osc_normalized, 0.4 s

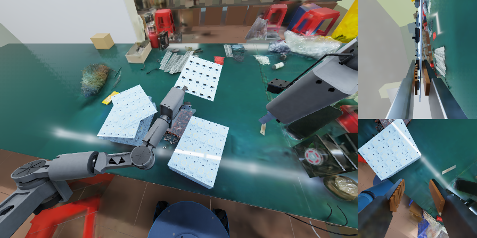R 494 -180 273, 13 12 -98, 65 -76 -1, 36. L 660 50 200, 94 -34 1, 8 19 -98, 6. Base. Head 8 56. Camera 302 5 520, 55 13 -82, 11 -99 -8

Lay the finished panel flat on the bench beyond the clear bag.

[0.000, 0.000, 0.000, 0.000, 0.000, 0.000, -0.07, 0.256, -0.046, -0.323, 0.013, 0.240, -0.026, 1.00, 0.000, 0.000, 0.001, 0.000, 0.000]
